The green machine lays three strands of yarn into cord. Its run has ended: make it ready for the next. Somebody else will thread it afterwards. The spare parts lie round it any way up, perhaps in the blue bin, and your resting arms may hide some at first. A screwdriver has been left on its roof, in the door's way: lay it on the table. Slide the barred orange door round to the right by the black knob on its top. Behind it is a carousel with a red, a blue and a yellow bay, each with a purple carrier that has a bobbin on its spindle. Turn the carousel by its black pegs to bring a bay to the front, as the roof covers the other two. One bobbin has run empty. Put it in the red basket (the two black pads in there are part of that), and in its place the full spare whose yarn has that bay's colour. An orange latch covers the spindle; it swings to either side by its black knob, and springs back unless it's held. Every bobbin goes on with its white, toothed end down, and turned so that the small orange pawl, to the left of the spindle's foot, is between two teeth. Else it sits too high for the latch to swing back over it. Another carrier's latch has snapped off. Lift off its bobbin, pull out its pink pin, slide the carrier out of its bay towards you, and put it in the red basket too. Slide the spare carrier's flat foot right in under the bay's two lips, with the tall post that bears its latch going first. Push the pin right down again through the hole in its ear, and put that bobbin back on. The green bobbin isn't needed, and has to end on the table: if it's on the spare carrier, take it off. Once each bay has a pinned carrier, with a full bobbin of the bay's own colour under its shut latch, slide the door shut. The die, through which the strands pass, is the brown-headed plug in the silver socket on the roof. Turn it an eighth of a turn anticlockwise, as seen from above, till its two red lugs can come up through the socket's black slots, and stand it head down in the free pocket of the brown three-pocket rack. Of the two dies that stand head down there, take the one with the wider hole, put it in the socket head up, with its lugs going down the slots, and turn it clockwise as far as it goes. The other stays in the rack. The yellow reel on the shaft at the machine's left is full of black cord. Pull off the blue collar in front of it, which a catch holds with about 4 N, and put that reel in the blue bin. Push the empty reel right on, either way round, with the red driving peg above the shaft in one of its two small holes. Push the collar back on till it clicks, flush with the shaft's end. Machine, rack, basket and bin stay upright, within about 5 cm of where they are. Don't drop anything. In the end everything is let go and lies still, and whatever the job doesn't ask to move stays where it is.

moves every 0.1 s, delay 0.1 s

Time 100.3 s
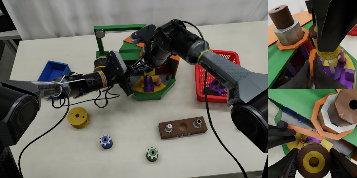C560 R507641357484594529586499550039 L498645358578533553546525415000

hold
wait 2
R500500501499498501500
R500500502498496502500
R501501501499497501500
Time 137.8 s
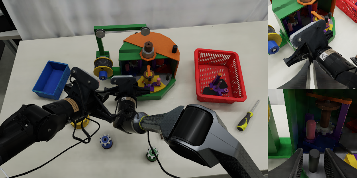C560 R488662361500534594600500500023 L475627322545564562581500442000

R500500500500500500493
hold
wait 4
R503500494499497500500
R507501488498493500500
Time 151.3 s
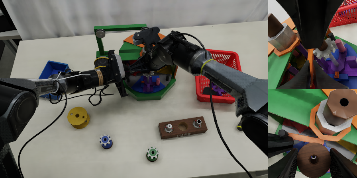C560 R506640358481588543592501538040 L497645358582534546528547416000

R501490500
R501490500
R501491500
R501494500
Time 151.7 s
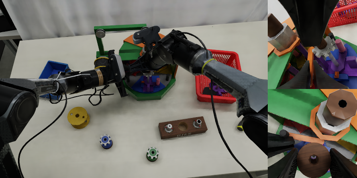C560 R506639358481588543592502538040 L497645358582534546528547416000

R501497500
hold
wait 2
R507499495
R514497490
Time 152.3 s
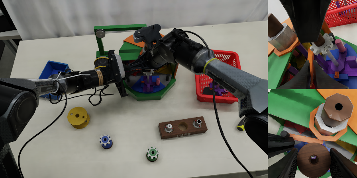C560 R506637358480588544593502538040 L497645358582534546528547416000

R532496483499502500490
R546497480500504500490
R562502489500508501504 L503500497499496500500
R571508499501510501500 L505500494498492501500
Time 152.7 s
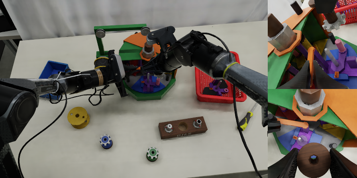C560 R521635352483588543594502533040 L497645358582534547528547417000

R574513514502512500490 L507501490497488501500
R574516524502513500490 L508502488497486501500
R571517535502514500504 L509502487498485500500
R570519541502514499500 L509502488499485500500
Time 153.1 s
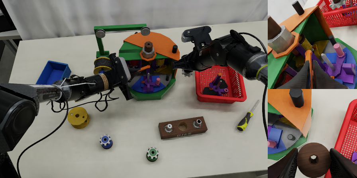C560 R544638358489588546598502520040 L499645355575535555538545419000

R570524540502513499490 L511502488500485501500
R571525538502513498490 L512502488500485501500
R558532529502510499504 L514503489499486501500
R543539521502507499500 L516503490499486501500
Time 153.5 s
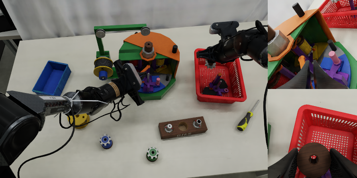C560 R568644370498587549600501504040 L504644351566535567550546427000

R522547513501503499490 L517503492499486501500
R508553507 L519503495499486501500
R501547503500500500504 L519503497499487501500
R500538501 L517505498498487501500
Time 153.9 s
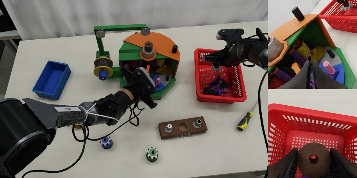C560 R576657375500587550600500499040 L511643349555534576561546436000

R500523501500500500490 L506504489497491501500
R500514500 L497502480496495501500
R500510499500500500504 L496507472487500498500
R500509499 L498512467478503494500
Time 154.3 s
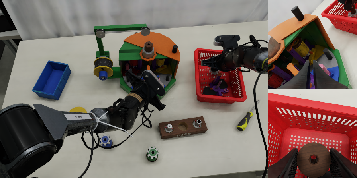C560 R576663375500586550600500500040 L513643345547537580568543440000

R499509499499500500490 L498523459464502492500
R500509499 L496531454455501492500
R500508499499501501504 L486534449451497496500
R500505499 L474534448450493500500
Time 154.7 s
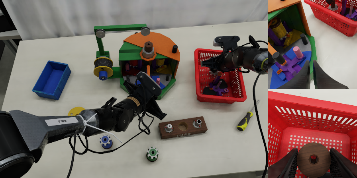C560 R576664375500587550600500500040 L513647334552558562571510430000

R500502499500500500490 L467529449455490504500
L469522462466488506500
R500500500500500500504 L460521462467485511500
L444518460466480517500
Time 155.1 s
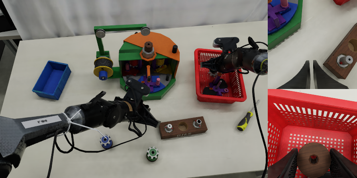C560 R576665375500587550600500499040 L504654320547581536579480442000

R500500500500500500490 L433515455464475521500
L426510457468471525500
R500500500500500500504 L423505460472470527500
L437512470481475523500
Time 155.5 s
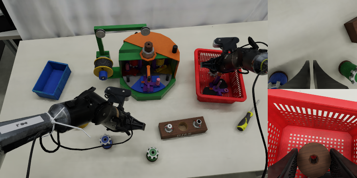C560 R576665375500587550600500499040 L482656305518598509597484481000

R500500500500500500490 L451521478487482518500
L471528486493490511500
R500500500500500500504 L484530492496496507500
L492523495498500504500
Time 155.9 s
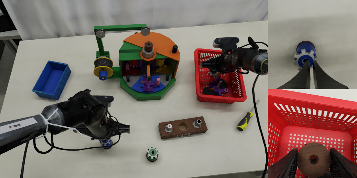C560 R576665375500587550600500499040 L471661300504600501600496498000

R500500500500500500490 L495514498499501503500
L496508497
R500500500500500500504 L496506497499501502500
L496506497
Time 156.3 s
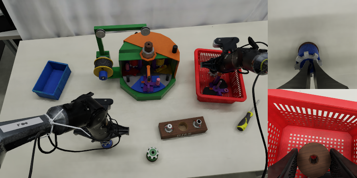C560 R576665375500587550600500499040 L471664300503600501600497499000

R500500500500500500490 L496506497499502502500
L496505497499502502500
R500500500500500500504 L497503498
L498502499
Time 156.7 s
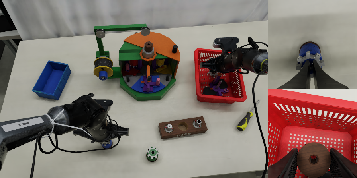C560 R576665375500587550600500499040 L470665300502600500600498499000

R500500500500500500490 L499502499
L499502499
R500500500500500500504 L499501499
L499501499
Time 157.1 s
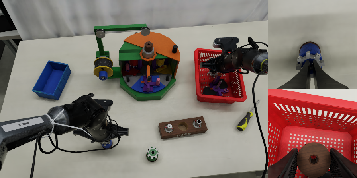C560 R576665375500587550600500499040 L470665300502600500600498499000

R500500500500500500490 L499501499
L499501499
R500500500500500500504 L499501499
hold
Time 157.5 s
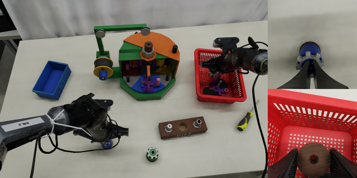C560 R576665375500587550600500499040 L470665300502600500600498499000

R500500500500500500490
hold
R500500500500500500504 L499501499499500501540
L499501499499500501540
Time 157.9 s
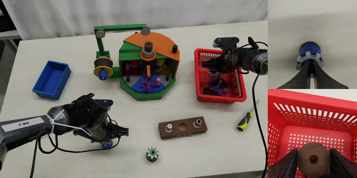C560 R576665375500587550600500499040 L470665300502600501600498498005

R500500500500500500490 L498501499499500501540
L497501499499499501529
R500500500500500500504 L497502498499499501515
L497502497498499501505
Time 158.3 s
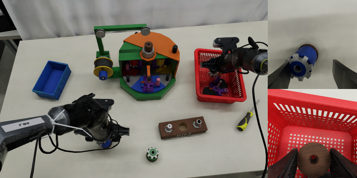C560 R576665375500587550600500499040 L471664300502600502600498497056

R500500500500500500490 L498501498
L499501498
R500500500500500500504
hold
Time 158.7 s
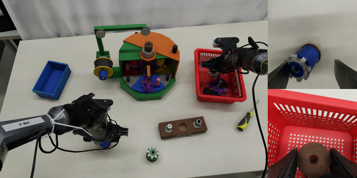C560 R576665375500587550600500499040 L470665300501600501600499498059

R500500500500500500490
hold
R500500500500500500504
L501506499
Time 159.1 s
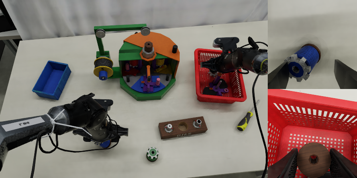C560 R576665375500587550600500499040 L469665300501600501600499498059

R500500500500500500490 L501512499
L501521498
R500500500500500500504 L501528499
L504528501
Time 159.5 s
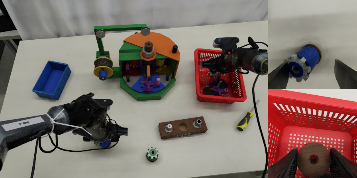C560 R576665375500587550600500499040 L469665300500600501600500498059

R500500500500500500490 L505532500
L508530499
R500500500500500500504 L513524499501499495500
L500500500500500500500
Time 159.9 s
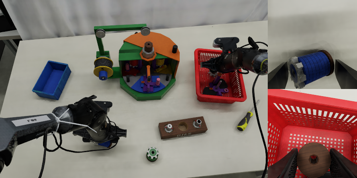C560 R576665375500587550600500499040 L468670301499600501600501497061

R500500500500500500490 L500500500
L501497499
R500500500500500500504 L499499497
R500500500500500500514 L499500497499500500529
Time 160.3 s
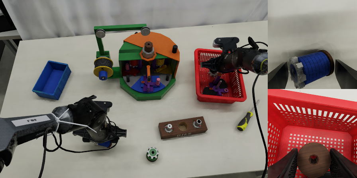C560 R576665375500587550600500499040 L468670301499600501600501497061

R500500500500500500512 L500500498499500500529
R500500500500500500506 L501498500500500500516
L504495502
L504494503
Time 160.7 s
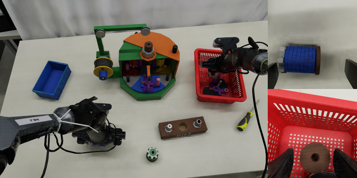C560 R576665375500587550600500499051 L466671299497600498600503497089

L504494503
L504495503
L504495503
L503496502
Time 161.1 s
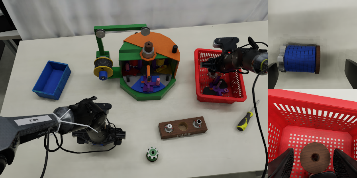C560 R576665375500587550600500499051 L467671300497600499600503497089

R500491500 L502498501
R500483500
R497467499
R494451499502499500500
